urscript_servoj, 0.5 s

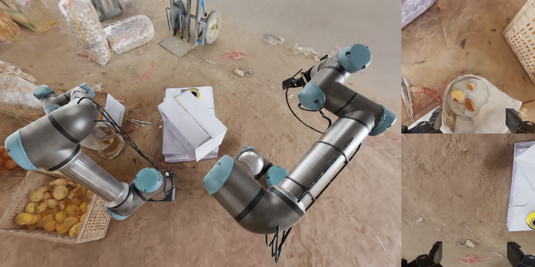R joints 44 -126 111 -95 -70 -42, 375 -374 717, 47 0 -88, 1 100 1, 87. L joints 131 -64 93 -114 -91 -12, 365 802 393, -6 -6 -100, -81 59 1, 87. Camera -157 46 1299, 45 1 -89, 0 -100 -2
servoj([0.7638, -2.1984, 1.9377, -1.6641, -1.2260, -0.7312]) # right
rq_move(1) # right
servoj([2.2924, -1.1235, 1.6246, -1.9849, -1.5808, -0.2098]) # left
rq_move(2) # left

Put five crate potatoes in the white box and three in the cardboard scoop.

servoj([2.2924, -1.1207, 1.6278, -1.9860, -1.5809, -0.2099]) # left
rq_move(0) # left
